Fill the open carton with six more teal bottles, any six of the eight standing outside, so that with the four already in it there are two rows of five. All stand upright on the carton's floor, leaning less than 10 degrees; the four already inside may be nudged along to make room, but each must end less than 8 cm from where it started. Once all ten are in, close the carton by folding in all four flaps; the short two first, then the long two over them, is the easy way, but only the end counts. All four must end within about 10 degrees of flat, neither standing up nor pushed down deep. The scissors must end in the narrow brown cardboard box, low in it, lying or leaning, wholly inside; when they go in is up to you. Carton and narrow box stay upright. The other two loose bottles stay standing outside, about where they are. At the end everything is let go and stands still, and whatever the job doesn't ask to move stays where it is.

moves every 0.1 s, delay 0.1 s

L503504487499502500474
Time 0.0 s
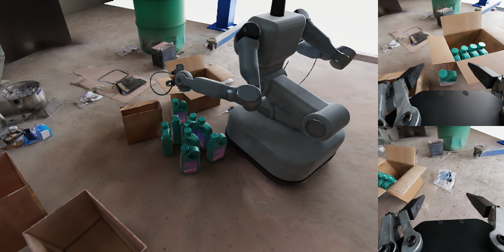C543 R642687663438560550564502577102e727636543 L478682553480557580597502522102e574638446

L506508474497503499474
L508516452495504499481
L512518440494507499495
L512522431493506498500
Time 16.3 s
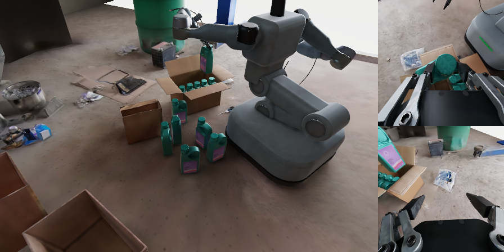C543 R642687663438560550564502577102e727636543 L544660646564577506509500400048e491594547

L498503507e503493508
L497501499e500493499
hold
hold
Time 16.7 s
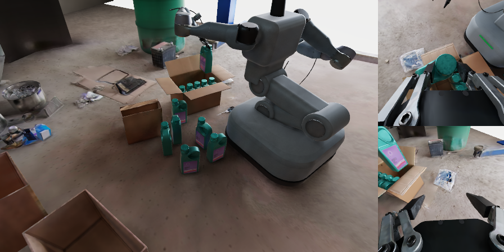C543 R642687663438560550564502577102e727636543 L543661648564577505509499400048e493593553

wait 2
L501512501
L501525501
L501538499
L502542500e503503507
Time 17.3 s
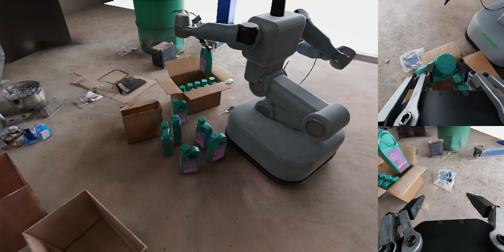C543 R642687663438560550564502577102e727636543 L543668648564577506509500400048e494595554

L503550501e505503511
L500557499
L502561499
L503563499
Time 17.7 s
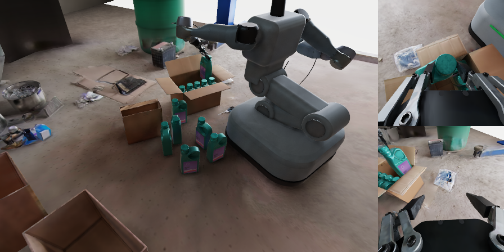C543 R642687663438560550564502577102e727636543 L545689649564577506509500400048e496600559

L504563499e511519519
L503563499e514518521
L501554498
L501544498
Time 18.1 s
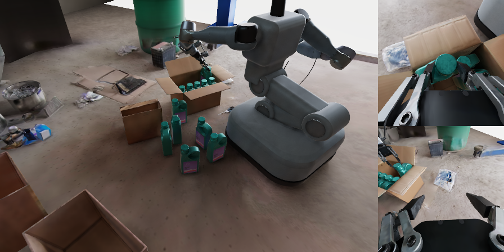C543 R642687663438560550564502577102e727636543 L546713650564577505508500400048e501609566

L500532500
L500525499e509505512
L500514499e505498509
L499506498
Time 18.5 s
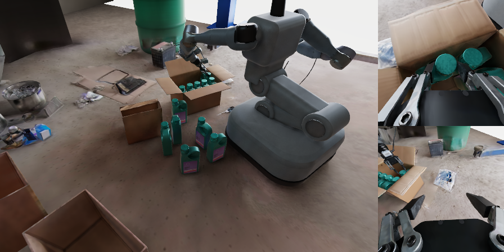C543 R642687663438560550564502577102e727636543 L546723649564577505509499400048e504614570

hold
hold
hold
hold
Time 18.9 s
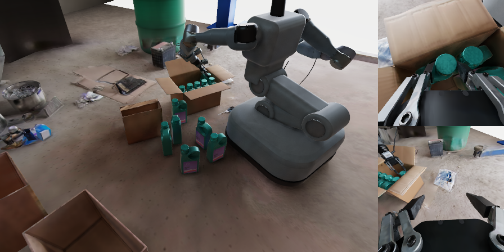C543 R642687663438560550564502577102e727636543 L546723649564577505509499400048e504613571

hold
L501500500500500500514
L501500500500500500510
L500500500500500500508
hold
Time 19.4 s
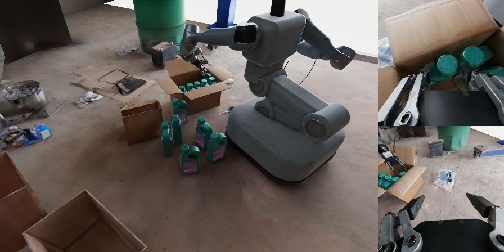C543 R642687663438560550564502577102e727636543 L546723650564577505509500400056e504613570

hold
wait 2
L499486499
L497473499
L494462489501497500500
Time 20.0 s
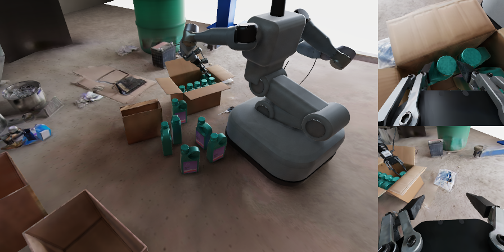C543 R642687663438560550564502577102e727636543 L545718650564577505509499400056e502609567

L494459478501494499500e476459466
L494468455500490498519e470460444
L494480438500486498519
L496489426499485497514
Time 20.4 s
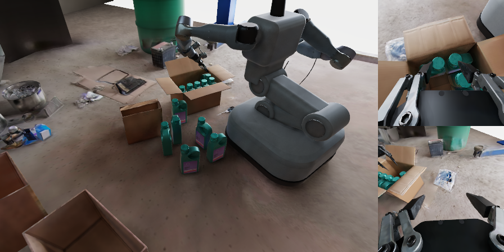C543 R642687663438560550564502577102e727636543 L539705636562576518527501404072e493597546

L501489427500485497500
L501490429500484497500
L501492428500484497500
L500494430501484497500
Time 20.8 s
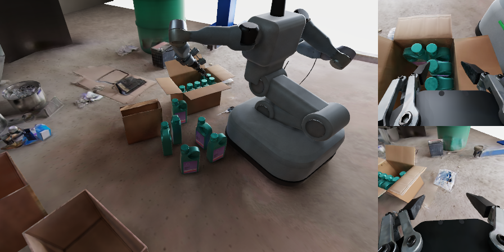C543 R642687663438560550564502577102e727636543 L536702607558574533549500413075e491593507

L499495432502483497500
L498498432502483497500
L498500433502483497500
L496502434502482497500
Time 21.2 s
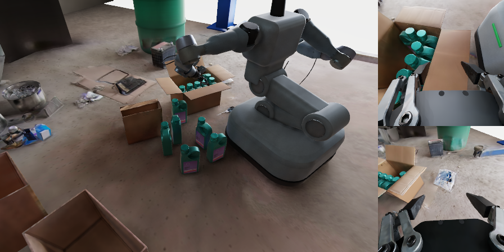C543 R642687663438560550564502577102e727636543 L532702578550572549570501428075e509596468

L495502435502482498500
L494503433501482498500
L493504433501482498500
L491506432501482499500
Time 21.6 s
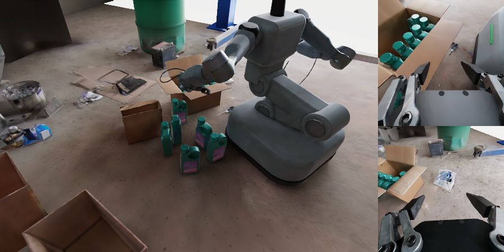C543 R642687663438560550564502577102e727636543 L529703551538568563586500449075e542599443

L489507429501482499500e575493478
L490507428501482499500e571497486
L488507430501481500500
L490507432500482499500
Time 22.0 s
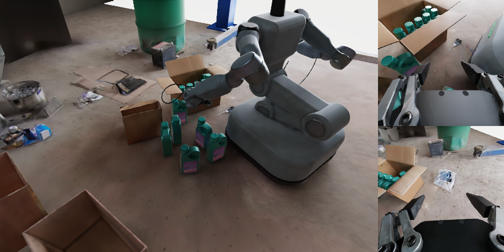C543 R642687663438560550564502577102e727636543 L524704524520565573596501472075e568597435

L491508432500482499500
L493514452500486499500e536517502
L497521469500490499500e528526502
L496522496501495500500
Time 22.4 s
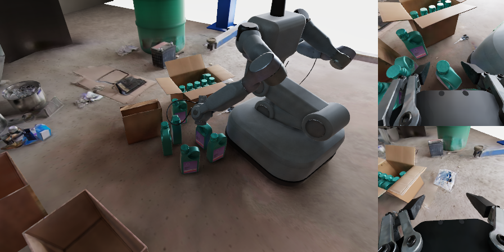C543 R642687663438560550564502577102e727636543 L521709504506564576600500492075e581599435

L501525506
L501514508
L501505503e505509501
Le506505501
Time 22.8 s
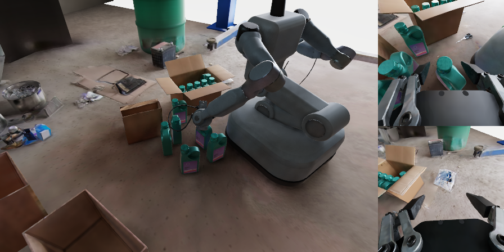C543 R642687663438560550564502577102e727636543 L521715506506564576600500493075e583605435

hold
hold
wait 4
L500510504
L500520509500499500500
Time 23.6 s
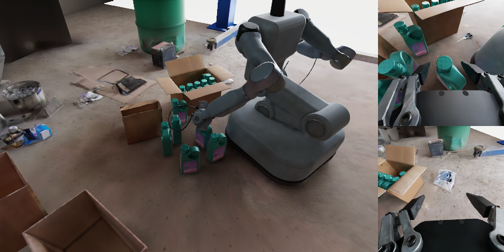C543 R642687663438560550564502577102e727636543 L521717506505565576600500493075e584608436

L501522513
L501520514e502522504
L500511509500500500460e503514503
L500502504501499500460
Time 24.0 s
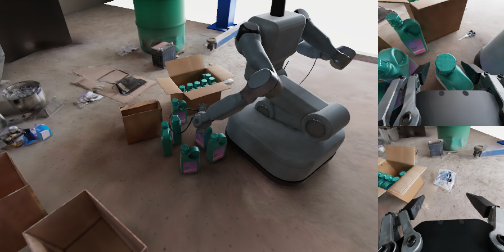C543 R642687663438560550564502577102e727636543 L521724510505565576600500494065e583614437

L501500501500500500460
L501500501500500500460
L500500501500500500460
L500500501500500500460
